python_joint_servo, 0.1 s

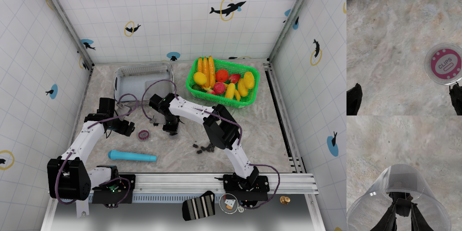R joints 54 126 102 -67 0 -26, 255 30 54, 0 -1 -100, 98 -19 0, 15. L joints -4 68 43 -43 9 19, 255 264 98, 37 -17 -91, -41 -91 0, 92. Camera -176 -29 971, 48 5 -87, 2 -100 -5
right.servo_j([0.948, 2.196, 1.786, -1.177, -0.003, -0.462])
right.gripper.move(0.015)
left.servo_j([-0.074, 1.185, 0.746, -0.749, 0.149, 0.331])
left.gripper.move(0.092)

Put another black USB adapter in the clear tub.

right.gripper.move(0.002)
